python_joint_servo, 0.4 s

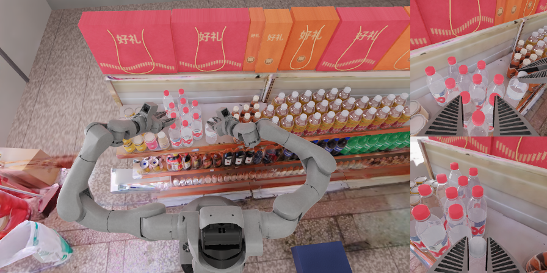R joints -5 -53 -52 -129 127 -51 -60, 554 12 214, 62 43 -65, 57 -82 0, 30. L joints 38 85 -6 -122 -116 74 10, 519 216 307, 63 -44 -64, -57 -82 0, 52. Camera -140 42 1267, 50 0 -87, -1 -100 -1
right.servo_j([-0.082, -0.922, -0.915, -2.255, 2.216, -0.886, -1.056])
right.gripper.move(0.030)
left.servo_j([0.667, 1.478, -0.111, -2.128, -2.032, 1.290, 0.183])
left.gripper.move(0.052)

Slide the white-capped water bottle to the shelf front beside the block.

right.servo_j([-0.004, -0.940, -1.038, -2.265, 2.170, -0.808, -0.998])
right.gripper.move(0.018)
left.gripper.move(0.054)
